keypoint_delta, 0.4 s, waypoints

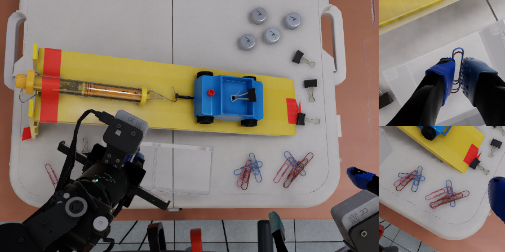R 141 495 -11, -37 62 70, 88 -3 48, 99. L -99 599 48, 22 88 41, 87 1 -49, 9. Camera 638, -2 99 16, 100 2 0

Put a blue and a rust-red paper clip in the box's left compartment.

R500500500504500502496500498 L502503498498499501506499497
